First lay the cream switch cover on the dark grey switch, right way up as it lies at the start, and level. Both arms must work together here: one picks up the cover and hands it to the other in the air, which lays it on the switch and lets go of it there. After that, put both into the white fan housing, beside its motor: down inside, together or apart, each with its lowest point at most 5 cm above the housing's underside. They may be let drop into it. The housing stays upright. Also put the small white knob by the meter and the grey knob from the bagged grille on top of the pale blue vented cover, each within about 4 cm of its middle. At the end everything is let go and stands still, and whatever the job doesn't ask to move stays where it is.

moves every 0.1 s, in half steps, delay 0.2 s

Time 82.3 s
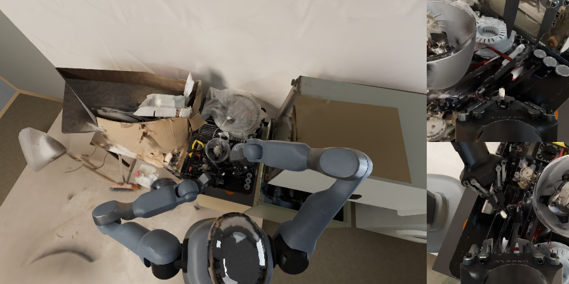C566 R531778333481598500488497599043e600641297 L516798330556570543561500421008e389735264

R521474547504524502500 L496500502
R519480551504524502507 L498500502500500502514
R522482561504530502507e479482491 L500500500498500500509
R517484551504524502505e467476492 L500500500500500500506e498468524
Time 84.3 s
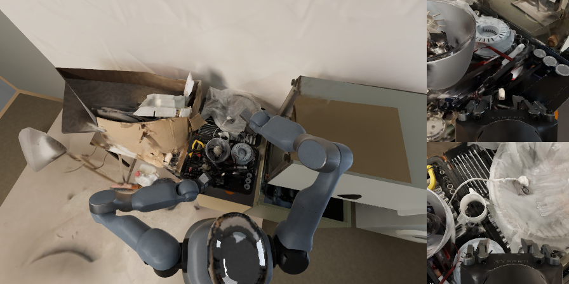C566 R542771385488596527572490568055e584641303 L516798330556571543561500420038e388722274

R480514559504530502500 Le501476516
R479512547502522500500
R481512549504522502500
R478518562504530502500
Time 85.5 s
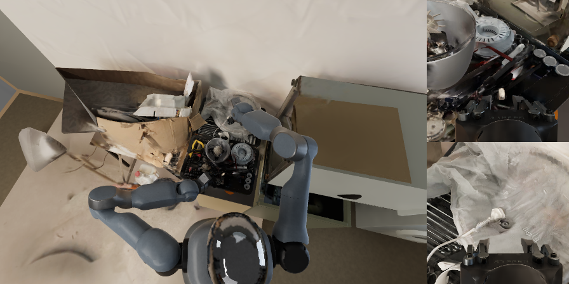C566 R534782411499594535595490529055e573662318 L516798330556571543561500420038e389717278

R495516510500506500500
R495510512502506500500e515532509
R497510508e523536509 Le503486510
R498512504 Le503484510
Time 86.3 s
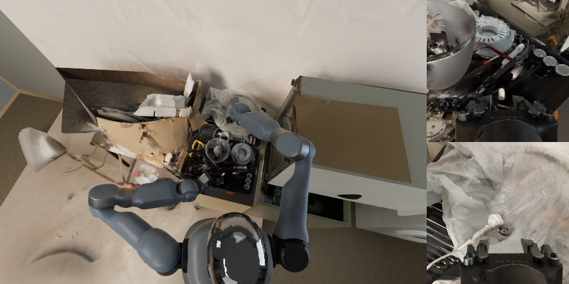C566 R533787414501593536597490522055e578674322 L516798330556571543561500420038e389716279

hold
hold
hold
hold
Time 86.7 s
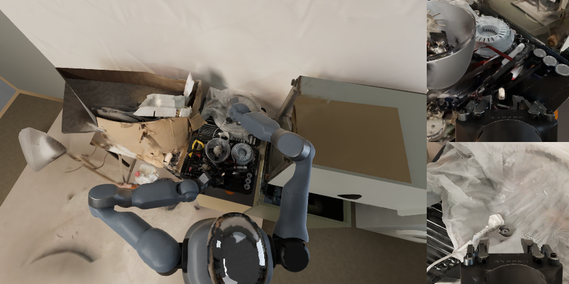C566 R533788415501593536597491522055e580676322 L516798330556571543561500420038e389715279

R500502500498502502500
R500506500496506504500
R498518502495508508500
R498526504493510510500e510540507
R498532506493508508500e510548507 L500502502
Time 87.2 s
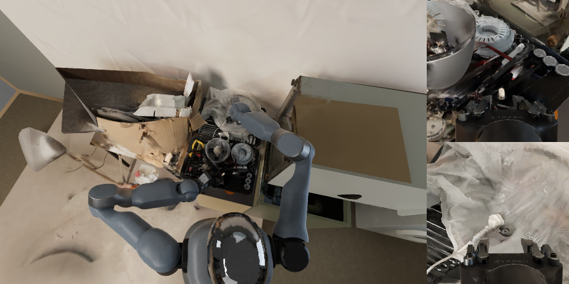C566 R533788415500594535598493520055e580678323 L516798330556571543561500420038e389715279

R501532508495506508500 L502506504
R500528506498504504500 L504508506
R498522504 L506510506
R496514504 L504510504
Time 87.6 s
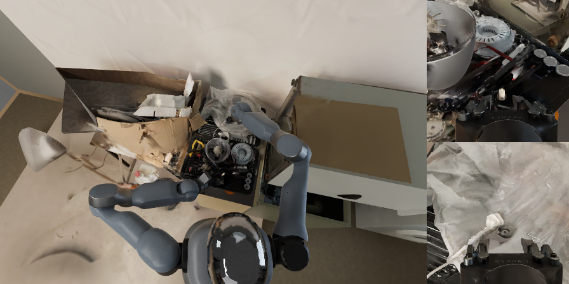C566 R532794416496595531599499515055e581685324 L516798330556571543561500420038e390715280

R498510502e504516502 L502508504
R500506500500500500460e506512500 L500504502500498500463e505494508
R498504498498500502460 L500502500500500500463e503492508
R500500500500500502460 L500500500500500500474
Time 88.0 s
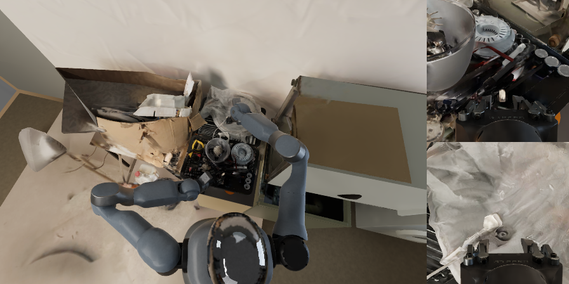C566 R532797417497595531599499515050e580687324 L517800331556571543561500421032e391716281

R502498502500500500474 L500500500500500500485
R502498500500500500476 L500502500500500500485
R502500500500500500476 L500500500500500500485
R500500500500500500476
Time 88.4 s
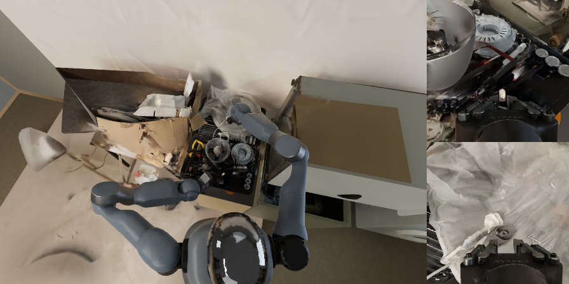C566 R532797416496595531599499515026e580687324 L517800331556571543561500421016e391715282

R500490502 L500470500
R502482502 L500440500
R500482502 L502438504
R500468498 L502434502
R498452494 L500424500
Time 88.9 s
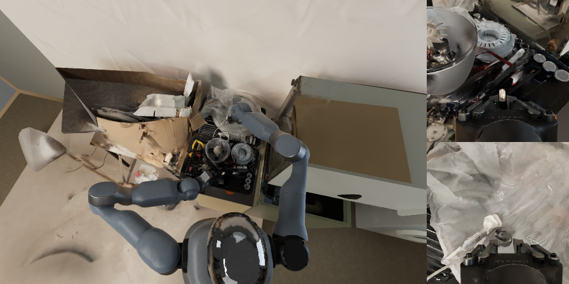C566 R532795417496595531599499515026e580685324 L517794331556571543561499421016e390713281

R500446498 L502440506
R502460498 L502476502
R502476494
R500480496 Le503480508
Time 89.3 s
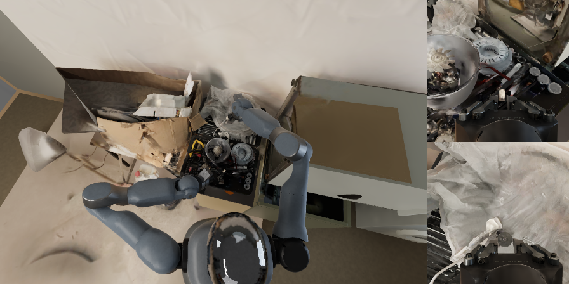C566 R532786416496595531599500515026e577676323 L517783331556571543561500421016e389708280

R502484498 Le503476510
R502490496
R500492496
R500490494
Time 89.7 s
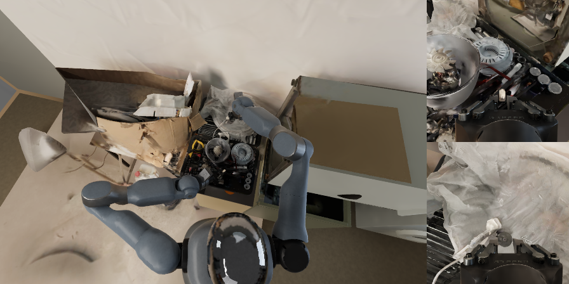C566 R532783416496595531599499515026e575671321 L517782331556571543561500421016e389706281

R500488496
R500490496 Le505478510
R500494496e504496498 Le505476512
R498498496
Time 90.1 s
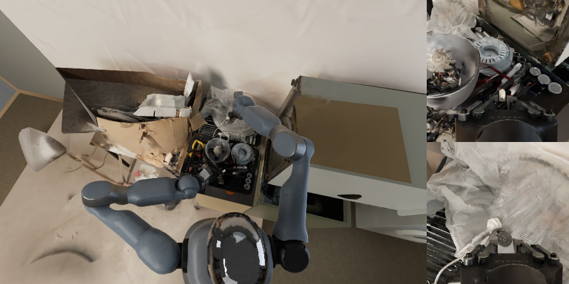C566 R532780415496595531599499515026e574668321 L517782331556571543561500421016e389705281

hold
hold
Re508504501
Re508504501
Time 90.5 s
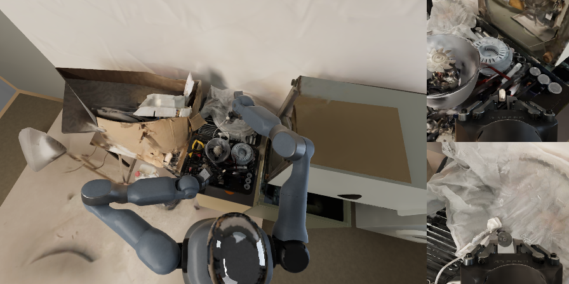C566 R532780415496595531599499515026e574667320 L517782331556571543561500421016e389703282

hold
hold
Re508504501
Re508504501
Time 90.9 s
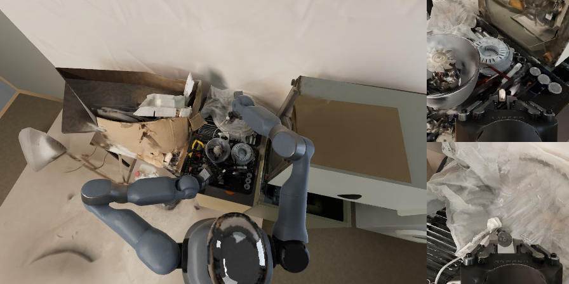C566 R532780415496595531599499515026e574667320 L517782331556571543561500421016e389703282

hold
R505500490 L500490504500504500490
R509498477498496498490 L498480506500506500490
R517498455496492496490e554492491 L491458519502510500490
R520498439496488494490e569490486 L492440525502514500490
R515500427494486496490 L490432537502516500490
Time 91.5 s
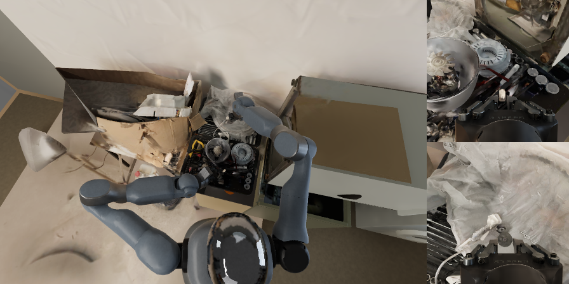C566 R534779412497595530599498517026e576665319 L517780331558571540558499418016e389701281

R511498423494484496490 L492436539502516500490
R516496431496486496490 L491444541502514500490e500452496
R522500430496488494490 L495458544502514500490e508450507
R521502426494486494490 L497468550502514502490
